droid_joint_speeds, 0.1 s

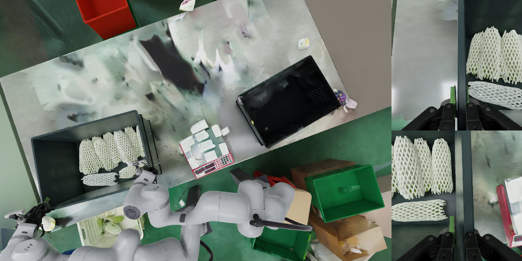R joints 41 31 24 -72 -34 105 77, 457 328 332, 37 -7 -93, -12 -99 3, 13. L joints 62 45 1 -52 -40 108 77, 501 921 337, 64 -8 -76, -9 -100 4, 12. Camera 493 22 1355, 6 -2 -100, -37 -93 -1

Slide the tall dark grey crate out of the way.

[-0.03, -0.10, 0.04, -0.15, 0.08, -0.04, 0.03, 1.00, -0.01, 0.00, -0.01, -0.02, 0.00, -0.03, -0.03, 1.00]
